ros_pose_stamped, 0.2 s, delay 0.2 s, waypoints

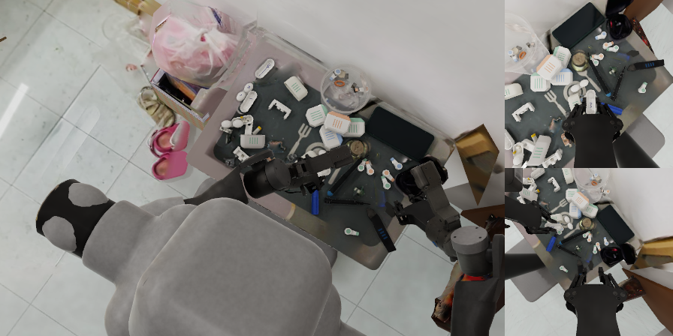R 326 -245 137, 29 35 -89, 79 -62 1, 28. L 309 -50 51, 39 -37 -84, -68 -73 0, 22. Camera 81 12 1268, 13 7 -99, 48 -88 0
right_pose: {position: {x: 0.3265, y: -0.2448, z: 0.1370}, orientation: {x: -0.874, y: -0.426, z: -0.211, w: 0.099}}
right_gripper: {position: 0.0282}
left_pose: {position: {x: 0.3095, y: -0.0500, z: 0.0512}, orientation: {x: 0.892, y: -0.353, z: 0.261, w: 0.104}}
left_gripper: {position: 0.0217}

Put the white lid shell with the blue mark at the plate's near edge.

right_pose: {position: {x: 0.3256, y: -0.2449, z: 0.1375}, orientation: {x: -0.873, y: -0.430, z: -0.207, w: 0.101}}
right_gripper: {position: 0.0278}
left_pose: {position: {x: 0.3125, y: -0.0597, z: 0.0432}, orientation: {x: 0.894, y: -0.350, z: 0.262, w: 0.102}}
left_gripper: {position: 0.0111}
